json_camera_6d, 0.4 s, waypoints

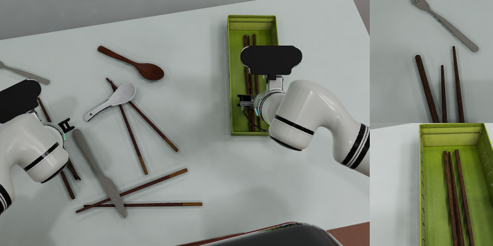R 152 -53 833, 0 -13 99, 100 2 0, 15. L -285 17 825, -27 -7 96, 86 -47 20, 6. Camera 781, 0 -38 -92
{"right": {"position": [0.152, -0.053, 0.833], "rotation": [0.019, -0.991, -0.134, 1.000, 0.019, -0.002], "gripper": 0.015}, "left": {"position": [-0.285, 0.017, 0.825], "rotation": [-0.443, -0.878, -0.184, 0.857, -0.474, 0.203], "gripper": 0.006}}

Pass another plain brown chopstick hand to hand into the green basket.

{"right": {"position": [0.152, -0.072, 0.787], "rotation": [-0.002, -0.990, -0.139, 1.000, -0.003, 0.001], "gripper": 0.016}, "left": {"position": [-0.271, 0.014, 0.822], "rotation": [-0.495, -0.847, -0.192, 0.820, -0.529, 0.220], "gripper": 0.000}}
